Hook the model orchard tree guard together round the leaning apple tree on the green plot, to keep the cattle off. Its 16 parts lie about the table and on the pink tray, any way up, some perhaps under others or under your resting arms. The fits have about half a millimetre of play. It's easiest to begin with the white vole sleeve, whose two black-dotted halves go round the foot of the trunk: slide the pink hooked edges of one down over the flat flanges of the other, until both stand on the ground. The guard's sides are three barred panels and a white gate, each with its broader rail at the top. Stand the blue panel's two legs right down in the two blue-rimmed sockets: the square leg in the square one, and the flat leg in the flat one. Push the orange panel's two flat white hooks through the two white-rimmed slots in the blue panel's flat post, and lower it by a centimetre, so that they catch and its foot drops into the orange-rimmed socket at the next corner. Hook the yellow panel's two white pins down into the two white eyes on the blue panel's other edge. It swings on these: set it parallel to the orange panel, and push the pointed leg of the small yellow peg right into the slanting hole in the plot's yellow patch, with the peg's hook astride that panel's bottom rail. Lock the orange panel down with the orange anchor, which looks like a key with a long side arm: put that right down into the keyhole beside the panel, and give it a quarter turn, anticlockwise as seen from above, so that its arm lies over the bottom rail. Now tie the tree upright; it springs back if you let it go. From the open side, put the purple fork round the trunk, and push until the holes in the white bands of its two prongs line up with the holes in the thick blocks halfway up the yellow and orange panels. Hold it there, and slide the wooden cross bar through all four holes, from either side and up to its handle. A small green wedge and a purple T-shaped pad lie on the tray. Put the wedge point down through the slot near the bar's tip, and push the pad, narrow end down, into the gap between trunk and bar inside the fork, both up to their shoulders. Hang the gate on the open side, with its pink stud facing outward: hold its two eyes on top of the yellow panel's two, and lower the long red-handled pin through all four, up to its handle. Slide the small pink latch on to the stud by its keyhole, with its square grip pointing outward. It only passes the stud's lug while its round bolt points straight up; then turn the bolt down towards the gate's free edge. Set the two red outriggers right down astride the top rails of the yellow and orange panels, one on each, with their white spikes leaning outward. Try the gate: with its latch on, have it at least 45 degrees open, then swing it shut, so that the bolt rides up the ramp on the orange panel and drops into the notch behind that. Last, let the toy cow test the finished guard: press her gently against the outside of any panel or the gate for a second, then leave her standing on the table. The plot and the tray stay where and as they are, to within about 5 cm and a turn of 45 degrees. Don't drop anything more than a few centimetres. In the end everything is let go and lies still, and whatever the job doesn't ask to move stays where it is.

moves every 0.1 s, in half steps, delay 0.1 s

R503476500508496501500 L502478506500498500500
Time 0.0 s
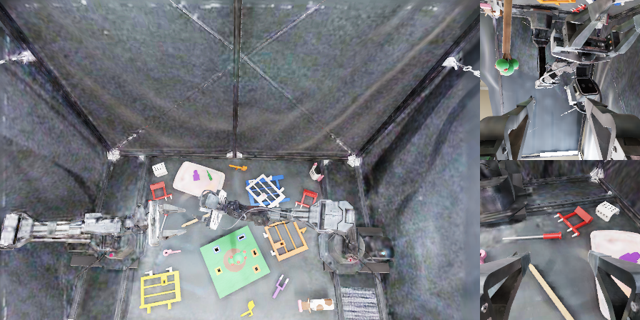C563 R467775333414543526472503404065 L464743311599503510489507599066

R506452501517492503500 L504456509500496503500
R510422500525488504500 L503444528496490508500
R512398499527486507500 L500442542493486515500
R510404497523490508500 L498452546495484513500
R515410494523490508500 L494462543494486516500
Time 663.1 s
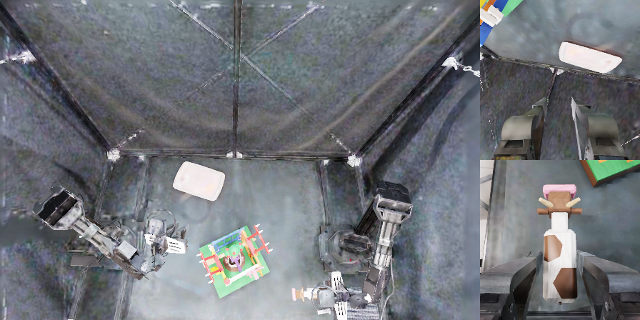C563 R580783254447585507501509400036 L459755311538555574408528526030

R495488493
R496490491
R496490491
R496490491
R497490490
R497490490
R498492494
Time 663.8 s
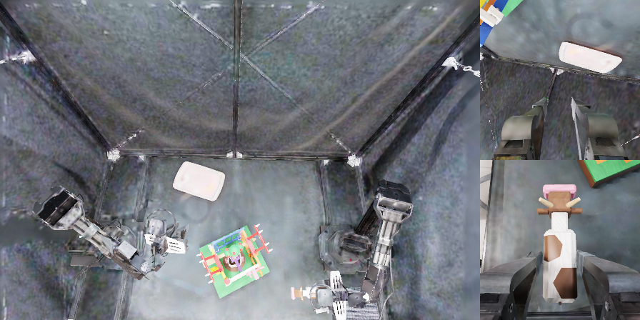C563 R579783253448585507501509400036 L459755311538555574408528526030

R498494494
R498494494
R498494494
R498494494
R498494494
R499496496
R499498496
R499498496
R499498496
R489496513502500496490
R480494527503500493490
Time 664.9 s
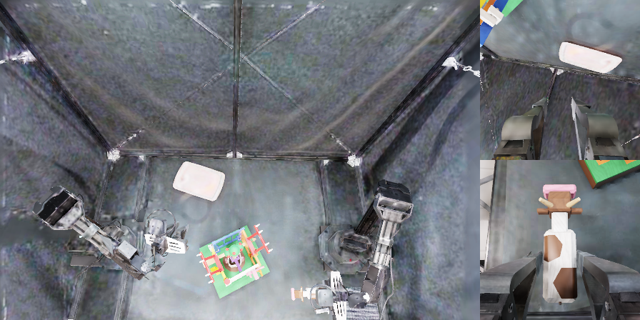C563 R579782253448585506502509400036 L459755311538555574408528526030

R472492537503502490490
R472490540500504490490
R468490548500502490490
R461488560499502488490
R469490549499502491490
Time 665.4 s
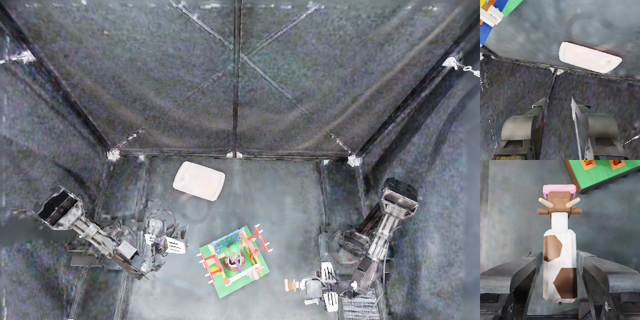C563 R572780264455589509503511401036 L459755311538555574408528526030

R471490553495504493490
R472490557494500495490
R476492549495502496490
R477494553496502498490
R481496560497496495490
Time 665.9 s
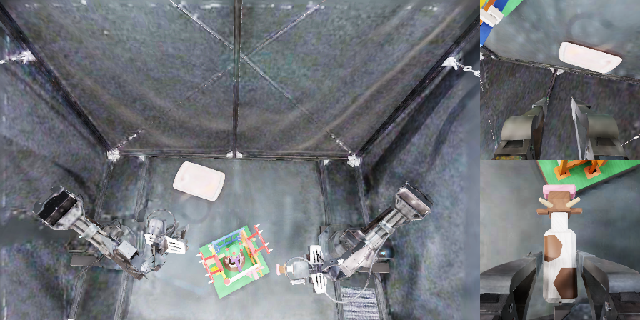C563 R566778275458591507503509400036 L459755311538555574408528526030

R485498548
R487500547496500498490
R488500548498492497490
R485502562498494497490
R485504562496494498490
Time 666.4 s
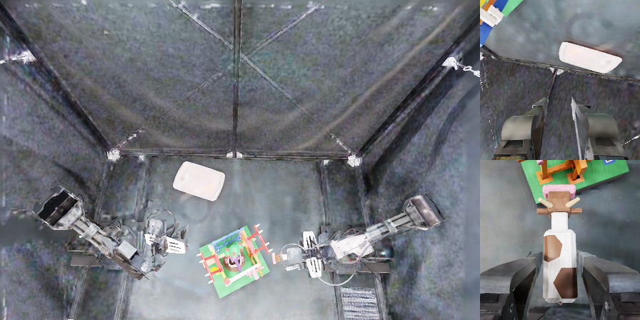C563 R563777289460592504510509401036 L459755311538555574408528526030

R488504553494492499490
R488506548492490499490
R486512542490488500490
R484512539490488500490
R480514534488488501490
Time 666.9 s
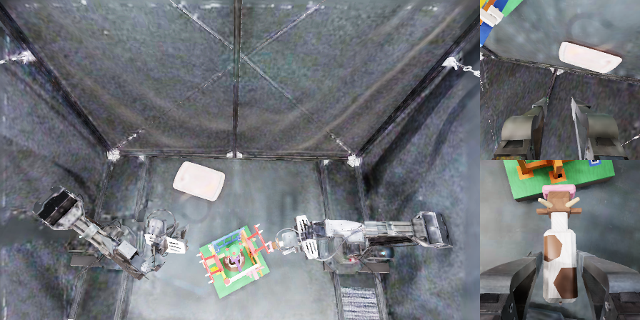C563 R560778300462592497522507403036 L459755311538555574408528526030

R478516531485486503490
R472516530482486506490
R469516529481486508490
R464516528482488513490
R461514531483488517490
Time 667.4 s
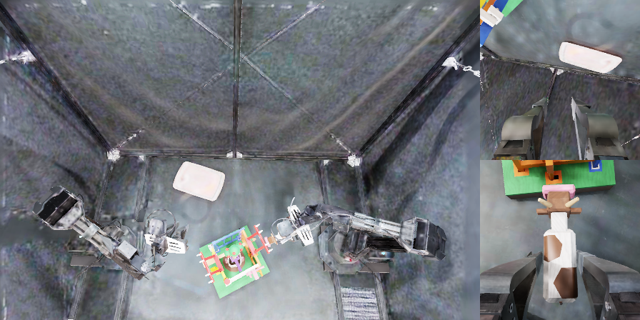C563 R556783308460590483537499407036 L459755311538555574408528526030

R454516533485490523490
R454518533486496525490
R463510524490500520490
R471512504492504513490
R475514489495504511490
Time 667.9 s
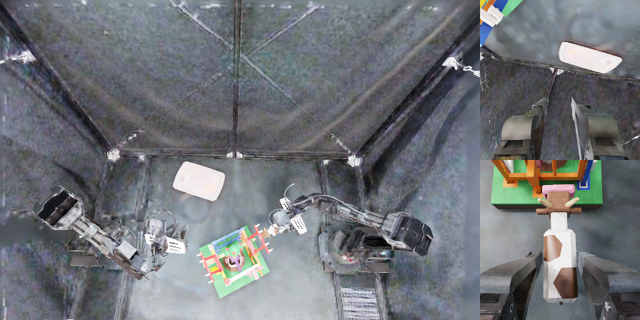C563 R548787315450583475544499410036 L459755311538555574408528526030

R477518482496502508490
R485520476495500503490
R490518475495500503490
R493518476495500503490
R492516479
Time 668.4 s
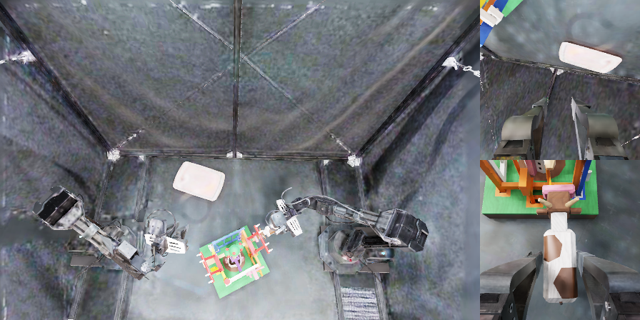C563 R544789313446580475544502410036 L459755311538555574408528526030

R492516479
R495514479494502502490
R499510481
R501508484
R502506486
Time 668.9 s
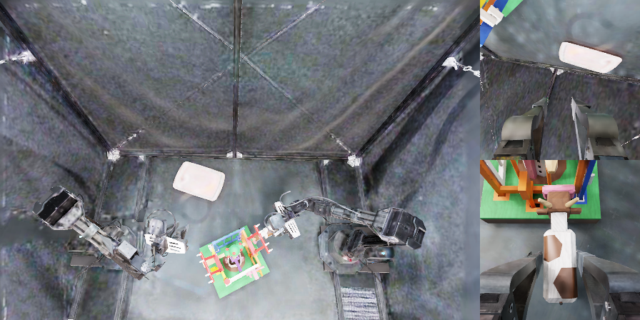C563 R542791312444579475543502410036 L459755311538555574408528526030

R504506485
R505506487
R503504488
R503504488
R503504488
R503504488
R503504488
R505504489
R503502493
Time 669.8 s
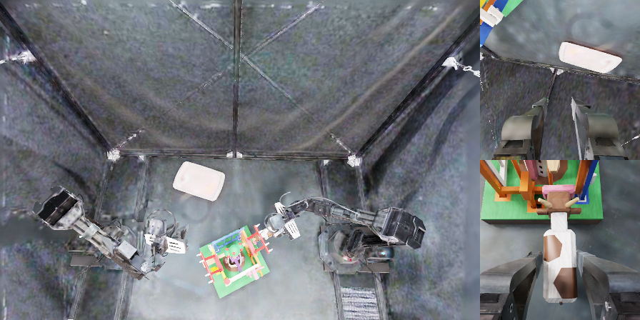C563 R543792311444579474543501410036 L459755311538555574408528526030

R502502496
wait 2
R494506495
R489512491
R489514491
R490514493
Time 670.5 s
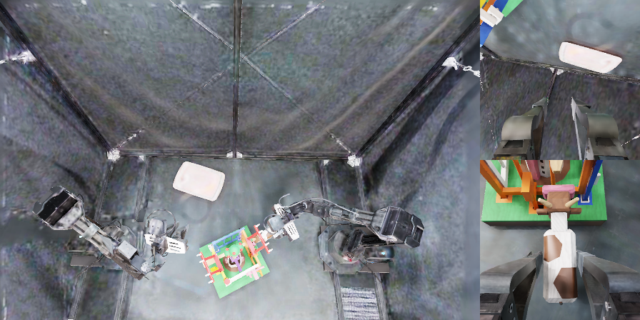C563 R541793309445579474543500410036 L459755311538555574408528526030

R491514494
R491512494
R492510496
R491510494
R492506496
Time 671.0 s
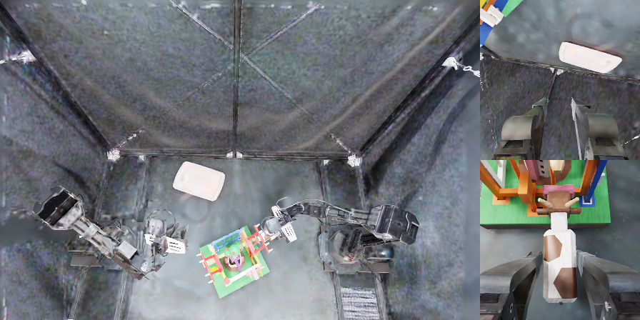C563 R540796308445579474543500410036 L459755311538555574408528526030

R496502498
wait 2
R496498498
R493498497
R490498497
R488498497
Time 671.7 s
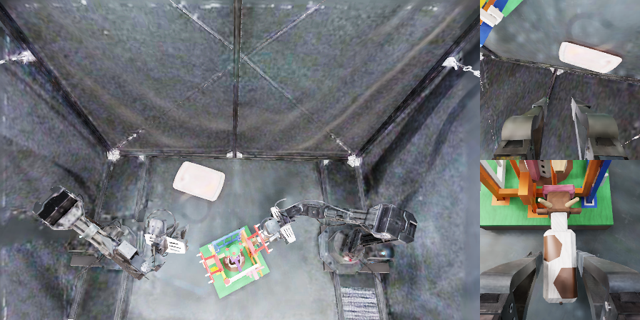C563 R539797308445579474543500410036 L459755311538555574408528526030

R486496498
R483494497
R483492500
R482492498
R483492500
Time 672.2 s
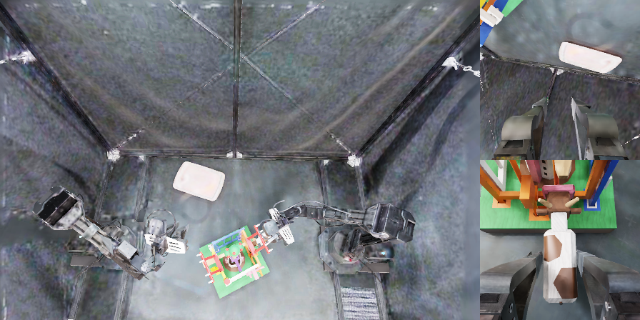C563 R538797306446580473543500410036 L459755311538555574408528526030

R482492498
R500500500500500500490
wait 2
R501498502
R504498502
R503498500
R501496502
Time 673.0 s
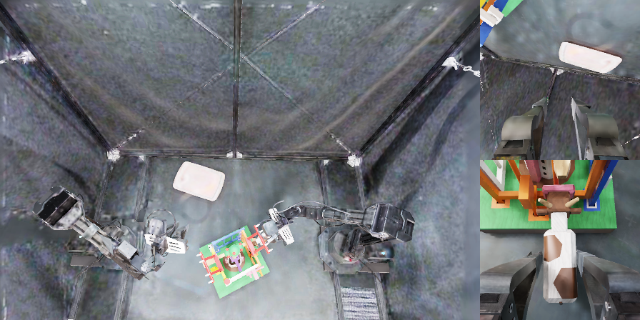C563 R538798306446580473543500410036 L459755311538555574408528526030

R500494500
R500492500
R499492498
R497492500
R496490501
R496492501
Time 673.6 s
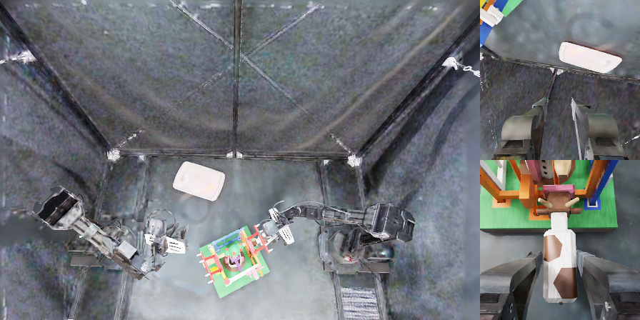C563 R538797306446580473543499410036 L459755311538555574408528526030

R496492501
R496492501
R496492501
R496492501
R496492501
R496492501
R496494501
R496496501
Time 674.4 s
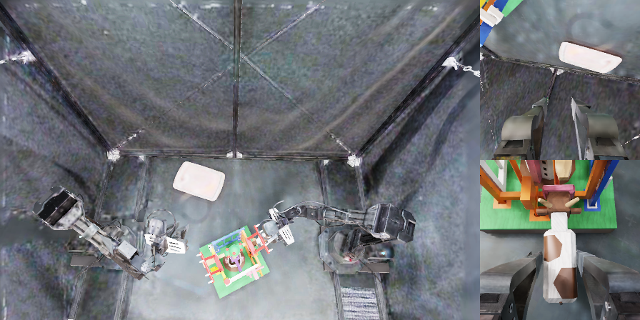C563 R538797306446580474543499410036 L459755311538555574408528526030

R496496501
R497496502
R497496502
R497496502
R497496502
R497496502
R497496502
R497498502
R497498502
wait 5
R496498501
R494500499
R494500499
R494500499
R494500499
R494500499
R494500499
R494500499
R494500499
R494500499
R494500499
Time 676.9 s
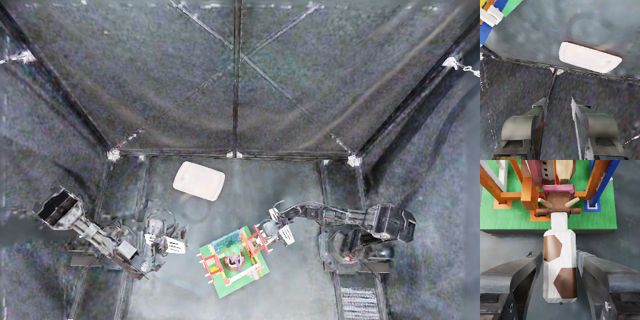C563 R538797306446580473543500410036 L459755311538555574408528526030

R494500499
R494500499
R494500499
R494500499
R494500499
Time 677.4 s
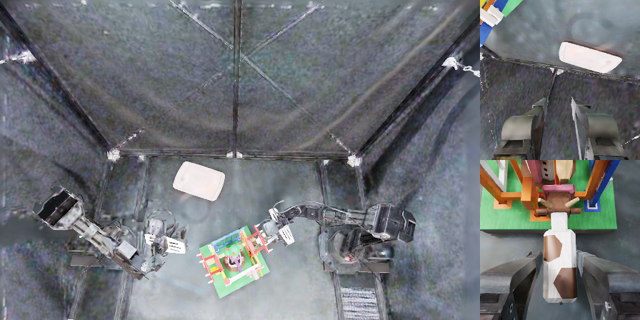C563 R538797306446580473544500410036 L459755311538555574408528526030

R494500499
R494500499
R494500499
R494500499
R494500499
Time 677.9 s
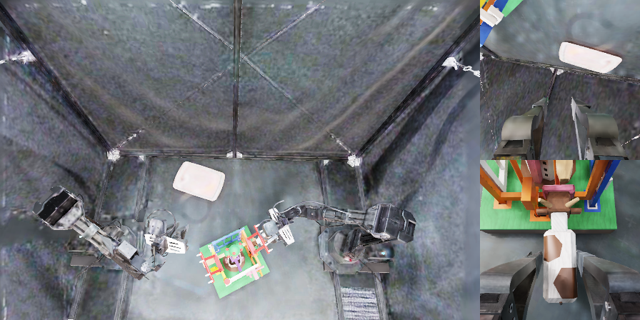C563 R538797306446580473544500410036 L459755311538555574408528526030

R494500499
R494500499
R501498504
R505498507
R504498509
R510498510
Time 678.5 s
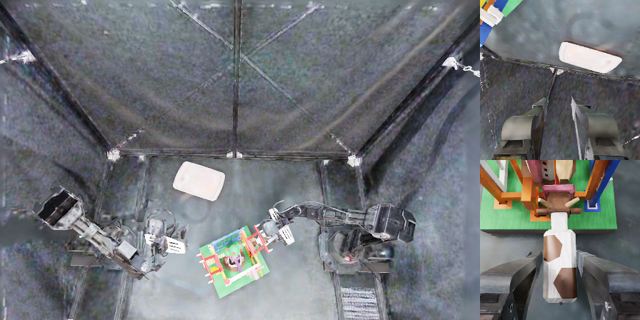C563 R538796306446580473544499410036 L459755311538555574408528526030

R514500512501502502490
R513502511
R516504508
R519508506
R520510503
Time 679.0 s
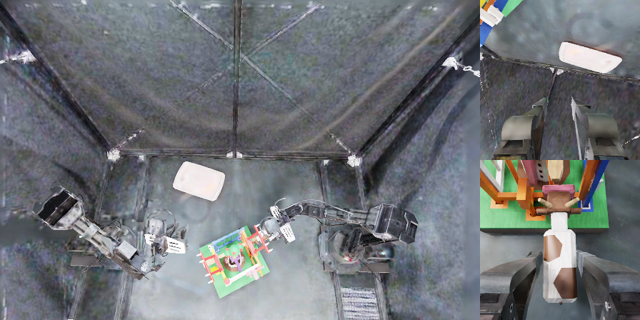C563 R538795309444579474543501410036 L459755311538555574408528526030

R517510500
R515510497
R513510498
R513510498
R513510498
R513510498
R513510498
R513510498
R509508499
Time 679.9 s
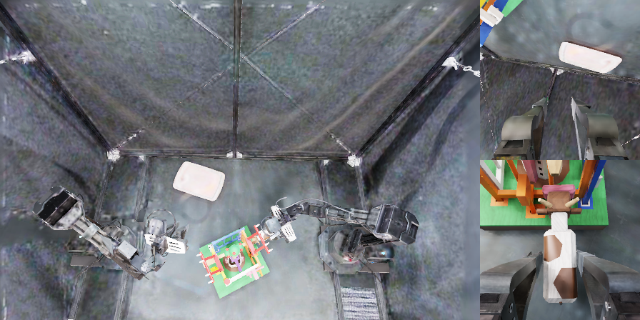C563 R540796309444579474543501410036 L459755311538555574408528526030

R506506498
R504504499
R504504499
R504504499
R504504499
R504504499
R503504500
R503504500
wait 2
R502504499
R502508499
R501510502
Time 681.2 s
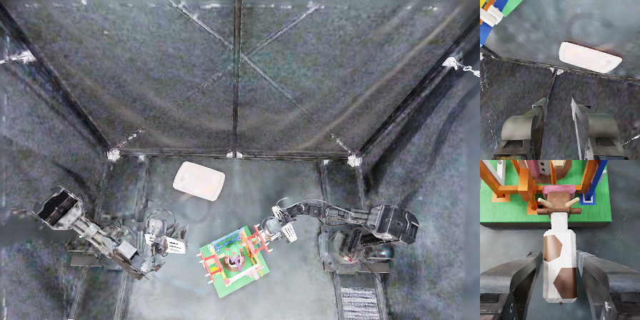C563 R540796309445579474543501410036 L459755311538555574408528526030

R500512500
R500512500
R500514500
R500512500
R502514499
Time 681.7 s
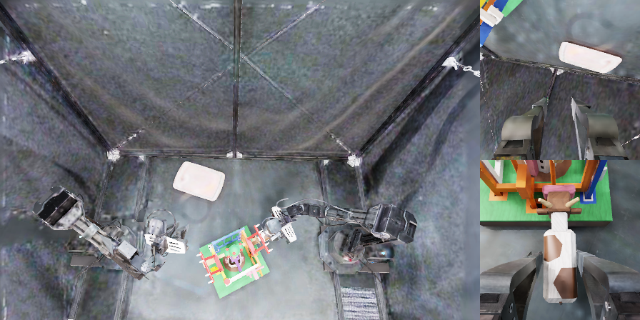C563 R540798309444579474543501410036 L459755311538555574408528526030

R500500500500500500490
hold
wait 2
R500502500500500500525
R500502500500500500525
R500502500500500500521
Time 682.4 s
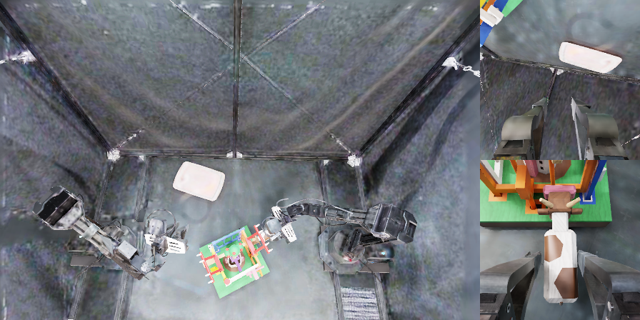C563 R540798309444578474543501410048 L459755311538555574408528526030

hold
hold
hold
hold
hold
hold
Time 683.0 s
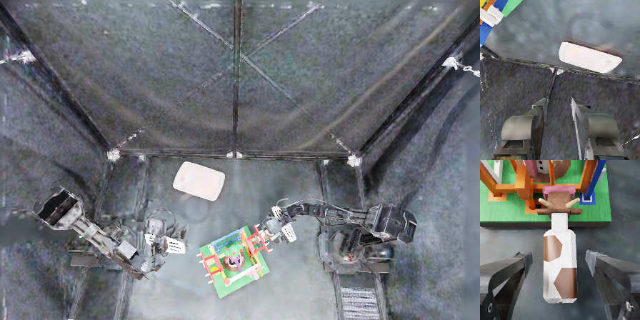C563 R540798309443578474543501410060 L459755311538555574408528526030

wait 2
R513482505
R528462512
R536430523500498500500
R539410531503496500500
R518406553516486501500
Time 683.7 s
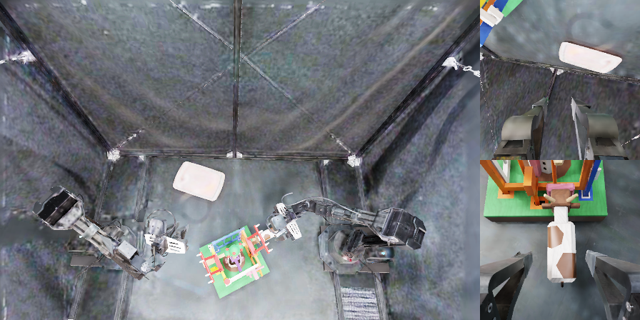C563 R545791311444579473543500410060 L459755311538555574408528526030

R501410573527478503500
R489430581530476501500
R488448575529478499500
R487462564523482498500
R489474540514488500500
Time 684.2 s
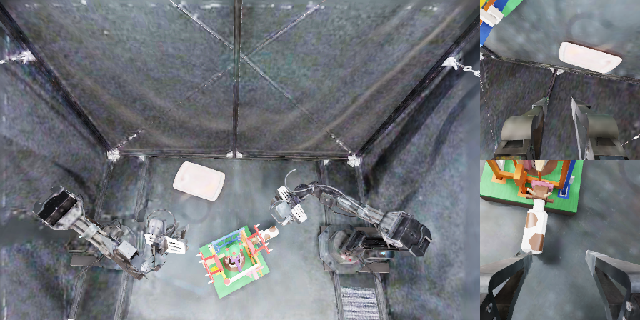C563 R546776325449583478557514419060 L459755311538555574408528526030

R490478534513490501500
R490480534513492501500
R491480536513492501500
R490480531510494500500
R493482527508494501500
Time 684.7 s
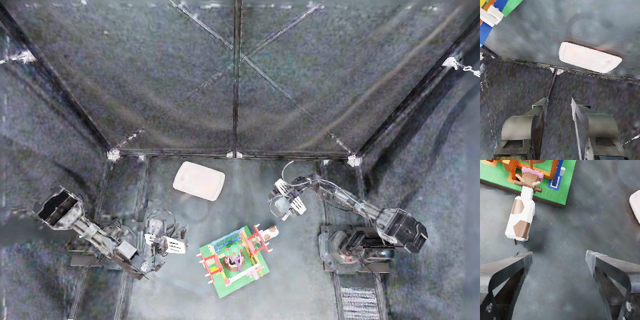C563 R545774332452586482563520425060 L459755311538555574408528526030

R491484526508496501500
R493484525508496501500
R492484523508496501500
R491484521508496501500
R493486517506498501500
